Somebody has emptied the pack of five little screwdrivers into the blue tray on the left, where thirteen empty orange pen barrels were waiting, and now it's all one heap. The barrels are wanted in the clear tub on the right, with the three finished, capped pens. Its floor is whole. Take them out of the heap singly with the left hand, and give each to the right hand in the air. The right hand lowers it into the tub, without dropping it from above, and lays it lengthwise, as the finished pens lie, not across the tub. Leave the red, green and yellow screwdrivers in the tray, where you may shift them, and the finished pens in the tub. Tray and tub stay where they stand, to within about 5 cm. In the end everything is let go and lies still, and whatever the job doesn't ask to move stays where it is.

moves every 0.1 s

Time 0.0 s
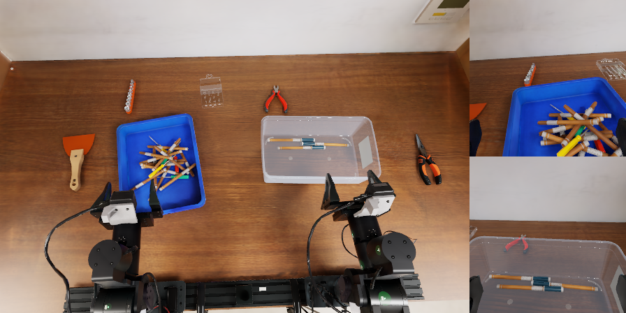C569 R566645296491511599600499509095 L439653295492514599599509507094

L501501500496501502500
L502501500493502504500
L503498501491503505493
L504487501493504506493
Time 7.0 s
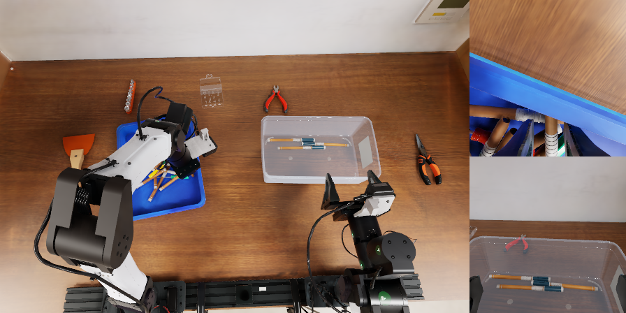C569 R566645296491511599600499509095 L467690315509600505555499417022

L499503497
L499502497
L499502498
L499502498
L499502498
L499502498
L499502498
L499502498
L499501498
L500501498
L500501498
L500502498499500501478
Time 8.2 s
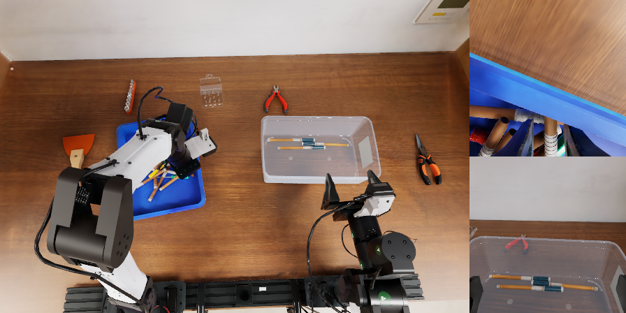C569 R566645296491511599600499509095 L467691315509600504556498417014

L500501498499500501478
L499500499500500500495
L499499499500500500495
L499499499500500500495
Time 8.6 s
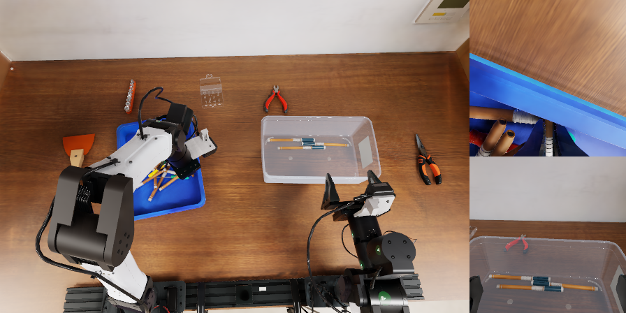C569 R566645296491511599600499509095 L467691315509600503556498417006

R496499501498499503500 L500497499
R492498501497498507500 L500494499501501500495
R489496502495497510495 L500488501504500500495
R489491502496498512495 L500481502506500499495
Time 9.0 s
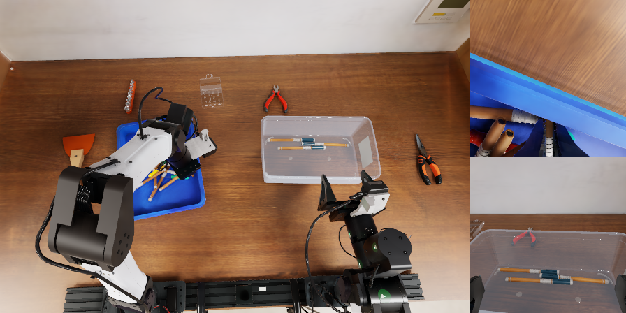C569 R563648297487517598599504512092 L466691314509600503556498417006

R485483503494497517493 L501471503507500498495
R481478504493497521495 L504462506509500498495
R477477505491497523493 L508458508508500496495
R476480506489498524495 L513457509507500495495
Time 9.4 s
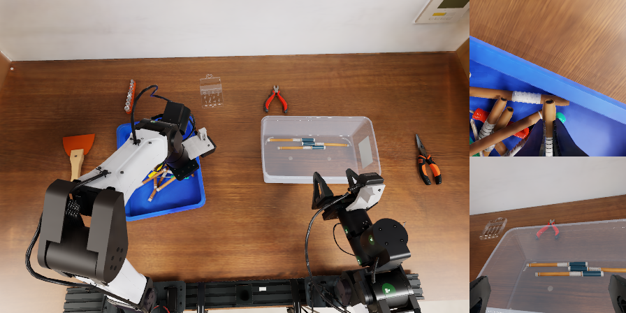C569 R556647298477524594596523517083 L466685312510599505557498418006

R474481507488499525493 L520457512505500494495
R473481508488500525495 L525455513504499493495
R470482508487501524493 L530457512501498492495
R469482509486502524495 L532460510498498491495
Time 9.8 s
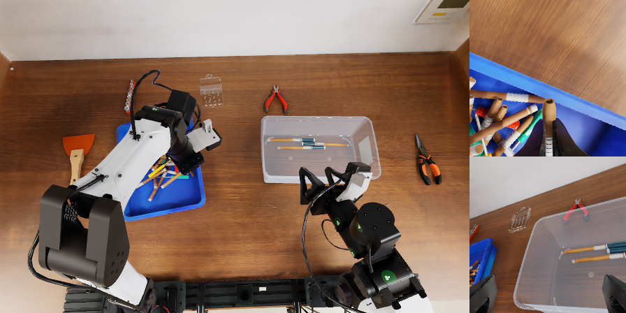C569 R546646300467533588588545516075 L472674313514599501557493418006

R466483509485503524492 L534465509496498490495
R464486509484504523494 L535472507493497490495
R461488508484504522492 L534475505492497490495
R460489508484505521495 L534474505492497490495
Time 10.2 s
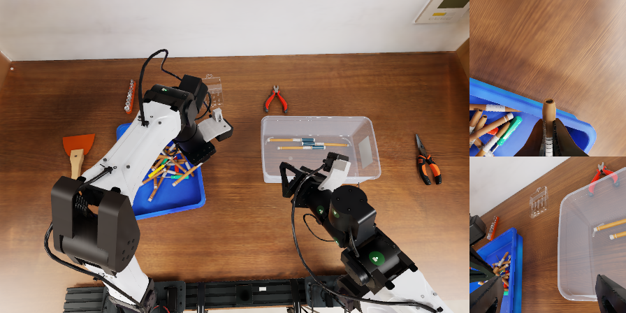C569 R532647302458543580577563507065 L481667312521597490558480421006

R471488507489505517500 L527479506496498492495
R471489505489506516494 L526480506497498493495
R466490504488506515494 L525480504495499493495
R465488504490505514500 L523481504496499493495
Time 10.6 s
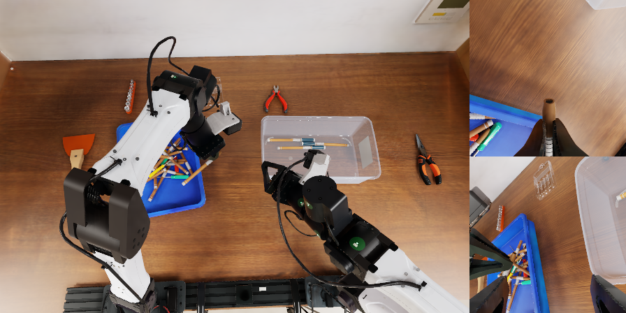C569 R521649302454550574569572495058 L488662312526595483559470425006

R464493503489506514493 L521483505498499493495
R462495501488507513493 L519484504498499494495
R460495500488507513500 L518485504498499495495
R472491502493506511500 L515488504499500496495
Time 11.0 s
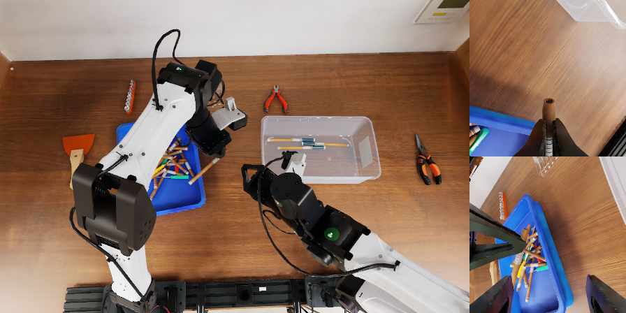C569 R510653300451555567562576483052 L492659311530593478559464427006

R477493502494506509494 L512490504501500496495
R478493501495506508494 L509491504501500497495
R476492501496505508500 L508491504502500497495
R480492502497505507500 L508492505502501497495
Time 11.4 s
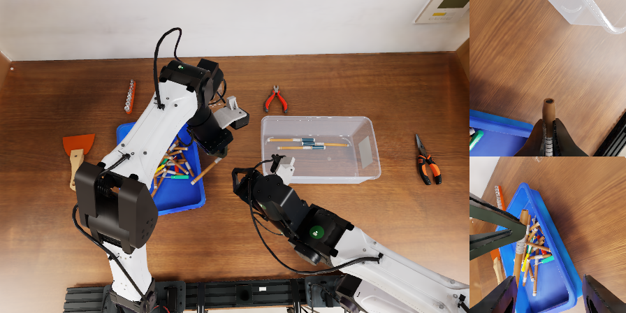C569 R504655299450558564559577475047 L493659311531592477559463428006

R482490503498505506500 L508492504502501498495
R484489504499504506500 L508492504502501498495
R485488504499504506500 L507492504
R486489504499503505500 L506493504502501498495
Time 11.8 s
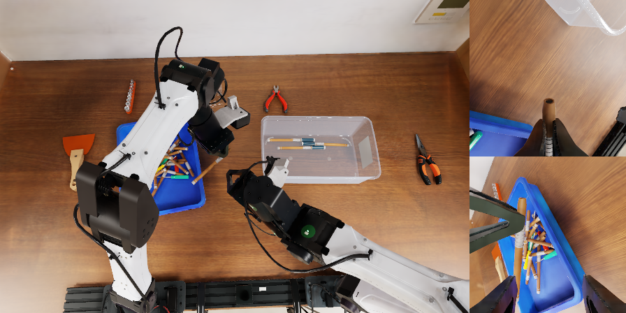C569 R501656298450559563556578472047 L493658311531592477559462428006

R485489503499503505500 L506493504502501498495
R485490503499503505500 L507493504
R488490503500503504500 L506494503
R491489505501502504500 L503497501
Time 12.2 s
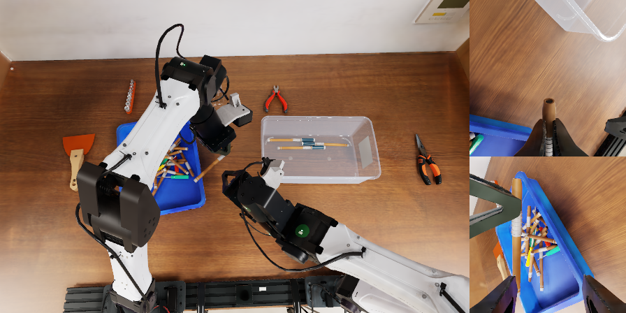C569 R498657297450560562554578469047 L495657312532592478557463427006

R492487505502502503500 L501499501
R493488506502502503500
R493487506502502503500
R493488505502502503500
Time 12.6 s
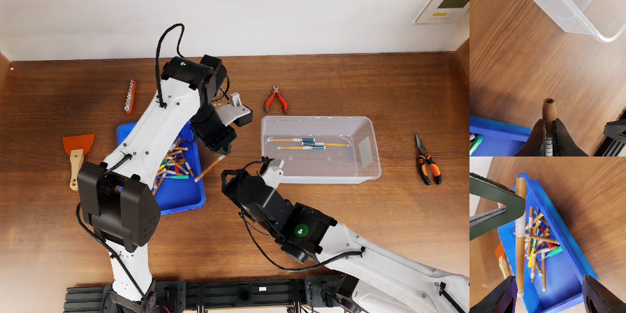C569 R498656298450560562554578469047 L495657312532592478557462427006

R494490504502501503500
R497495502
R498497502
R499499501
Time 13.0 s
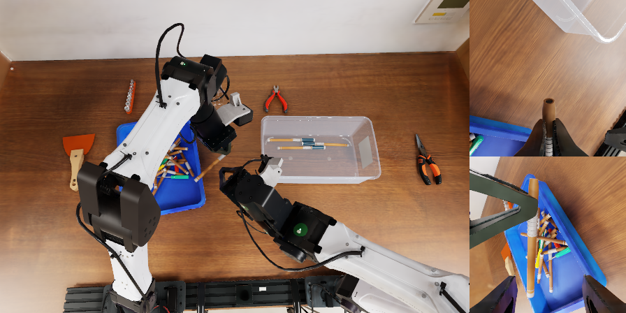C569 R497654299449558564552580469047 L495657312532592478557462427006

hold
hold
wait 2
R493503508500501502500
R488504514500502505500
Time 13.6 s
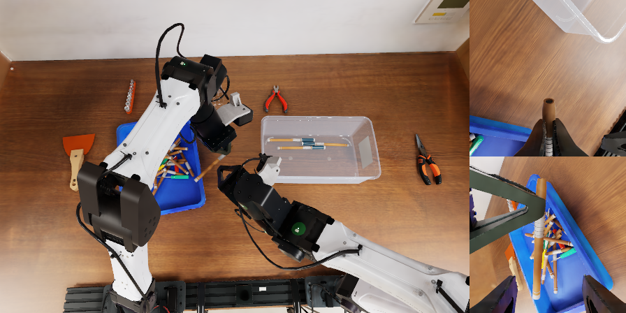C569 R495654300448555565550582470047 L495657312532592478557462427006

R487507517500503505500
R490506515499503505500
R495503511499502504500
R497503510500501503500
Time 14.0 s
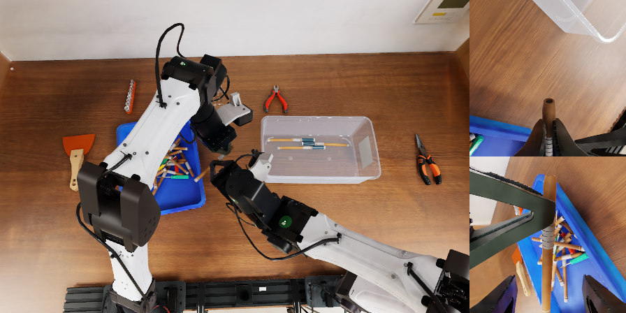C569 R491656304447552567545584470047 L495657312532592478557462427006

R496504509
R496507508499500502500
R497507507499501501500
R497505508500501502500
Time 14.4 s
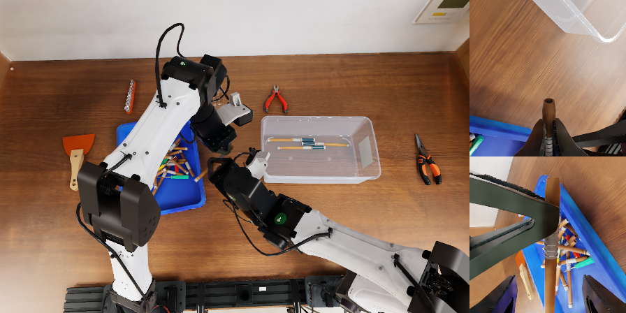C569 R489657306446550567543585471047 L495657312532592478557462427006

R497505508
R498505508
R500503506
R501501505
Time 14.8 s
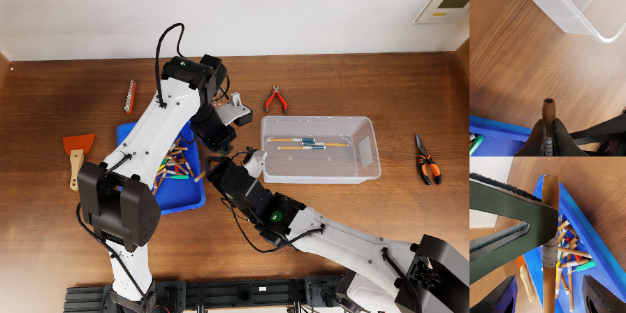C569 R488659307446550568543586471047 L495657312532592478557462427006

R502499504
R502500503
R502500503
R502500503
R501500502
hold
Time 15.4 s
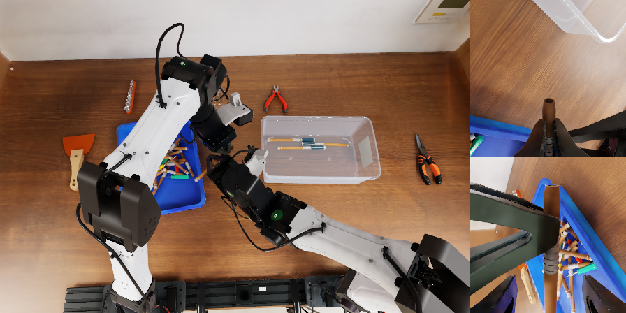C569 R488658308446550568542586470047 L495657312532592478557462427006

hold
hold
hold
R500501500500500501460
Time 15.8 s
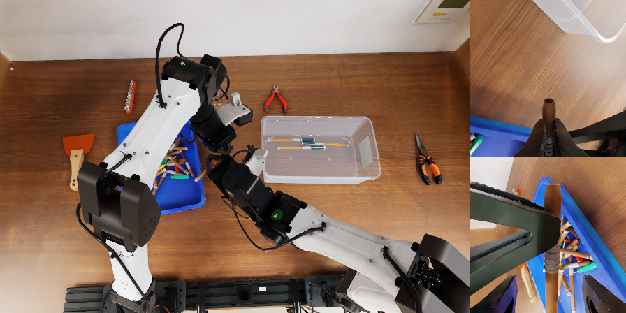C569 R488658308446550568542586470035 L495657312532592478557462427006

R500501500500500501460
R501501500500500500477
R501501500500500500492
R501500500500500500493
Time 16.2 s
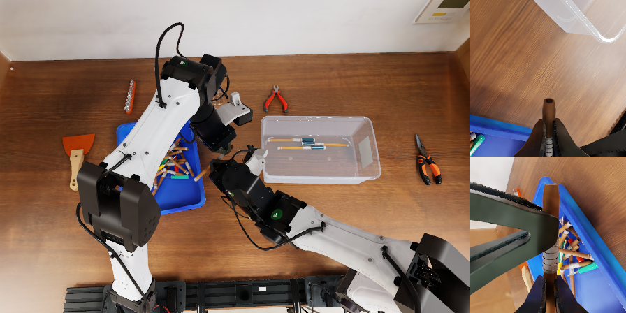C569 R488658308446550568541586470008 L495656312532592478558463427006

R501500500500500500493
hold
R501501499 L501500499499500499519
R500501499 L501501499499500499519
R501501499 L500501499500500500513
R501502499
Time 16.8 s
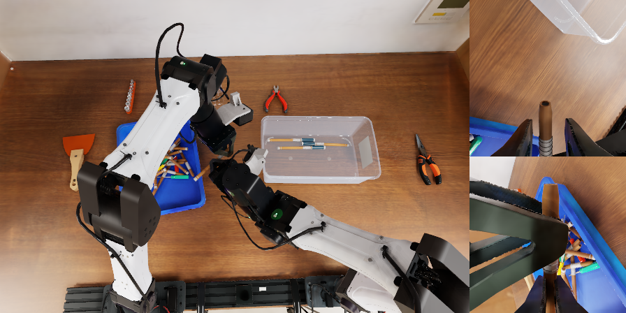C569 R488658308445549568541586470008 L495656312533592478557462427024

R501502499
R501502499 L498501499
R501502499 L495493501502499500500
R501502499 L491485503505498499500
R506502500498502499493 L479481505511499501500
R511502502496504499493 L467476506517501503500
R521502505492507499493 L454480506521504507500
R527497508490510501493 L449488505522507511500
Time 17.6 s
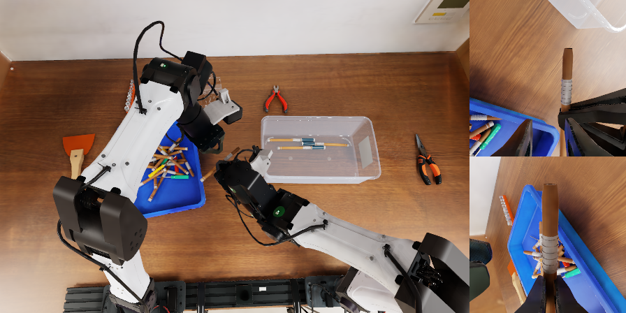C569 R492662308450555566544583464008 L489653313533594487558469424024

R523489509492510503493 L455496502517507512500
R522484511493511505493 L454501501516508513500
R524483512491512505493 L451501503518508514500
R522484511492511505493 L454498502517508513500
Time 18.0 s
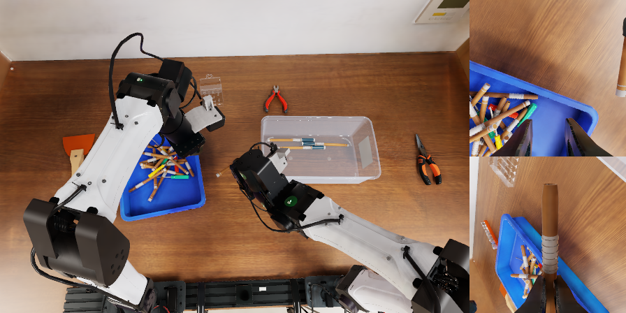C569 R504664311461566564539575446008 L475655315522598502554489416024

R522483512492511505493 L452496501517508514505
R524485511491511504493 L451498501518509514505
R521485511492510504493 L454499500515508514500
R522484512492511505493 L453499500515508515500
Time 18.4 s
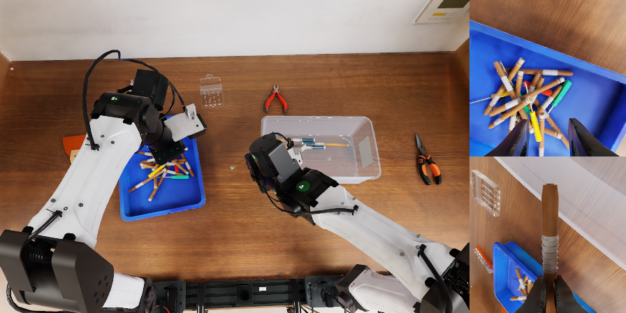C569 R514664313469575559532567433008 L462656316513598516548508413029

R525485512491512504493 L452499501517508515500
R521486511493511504493 L457499499514507513500
R523488512491511504493 L465497497511506512500
R529491512488513503493 L472496499509506510500
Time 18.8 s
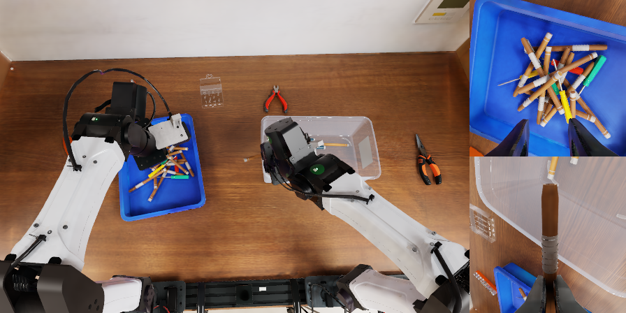C569 R524662315477581553521558421008 L451658317506596529541524412029

R521493512491510502493 L479496498507504508500
R520496511491510502493 L485494499505502506500
R522498509489510501493 L490494499504501505500
R522498510491510501493 L491494500503500504500
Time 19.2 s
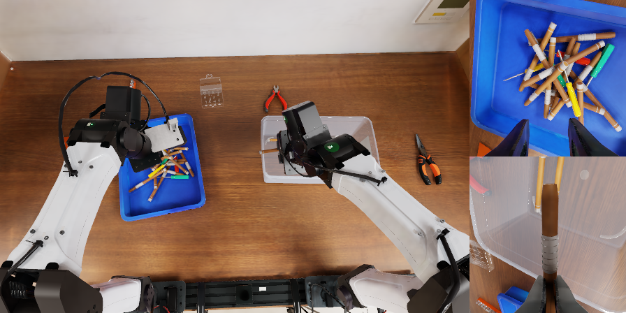C569 R534662317483588545511547412008 L449658317504595530537527411029

R518497511493508501493 L491493499503499503500
R515497508493507501493 L492493500503499503500
R514497508493507501493 L493494499503499503500
R510497507495506501493 L496497499
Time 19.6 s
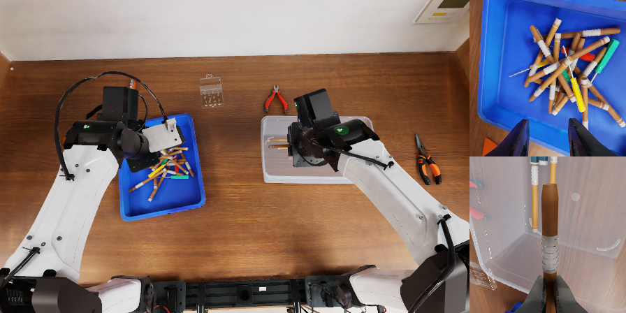C569 R540662319486591539503539408008 L447657316502594533537530412029

R508497506496504501493 L497499499
R506498505497503501493 L499500500
R506498505497503501493
R507498504496503500493
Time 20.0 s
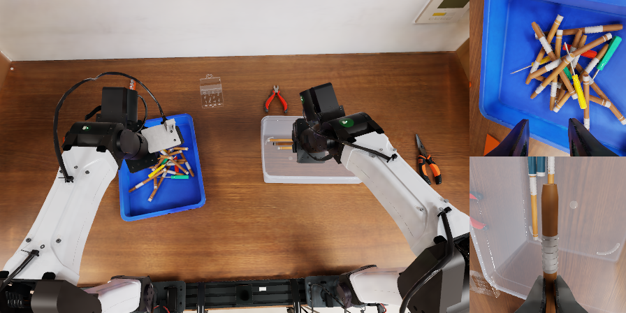C569 R543662320487593536500536407008 L447657316501594533537531412029

R507498504496504500493
R505498505497503500493
R503498504
R501498503
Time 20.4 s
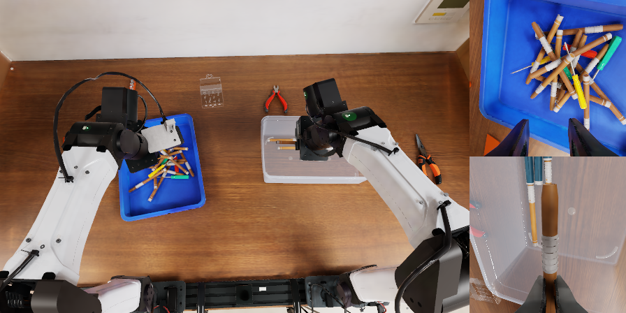C569 R544662320488594533497533406008 L447657316501594533537531412029

R500498502
R499498502
R499498502
R500498502
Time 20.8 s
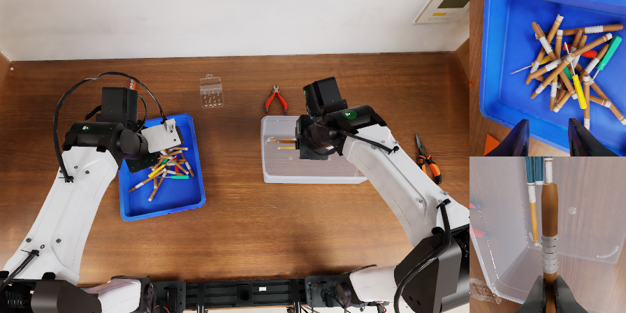C569 R544662320488594533497533406008 L447657316501594533537531412029

hold
hold
hold
hold
L503506503499508499500
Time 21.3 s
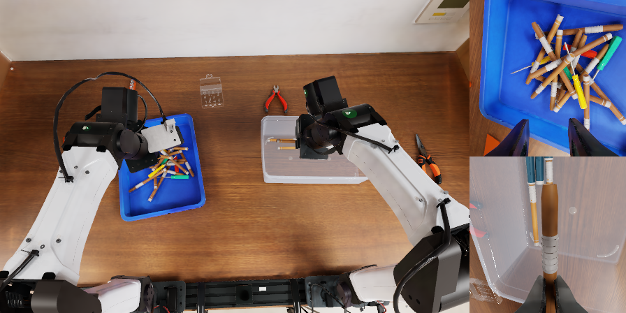C569 R544662321488594533497533406008 L447656317501594534536531412029

L505511506499516499500
L507516507498523498500
L510522506496526497500
L512524506496528496500
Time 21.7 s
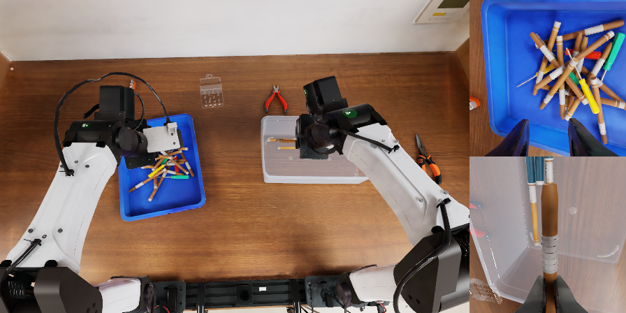C569 R544662321488594533497533406008 L447659319507594534519532407029

L513523506497529495500
R496512508496501499493 L513520505498528495500
R493524516492501498493 L513518505499527495500
R492529518490501497493 L511515505500523495500
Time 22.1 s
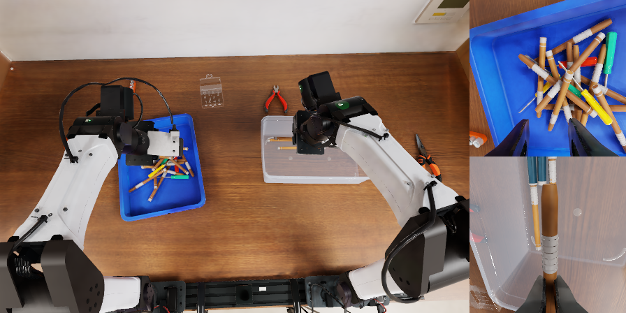C569 R544664324489595530496529404008 L449664321516594530498531405029

R492533516490501497493 L510514505501521495500
R491532517491500497493 L510514506502521494500
R492530515492500497493 L510513505501520494500
R495519508494500498493 L509511502500514495500
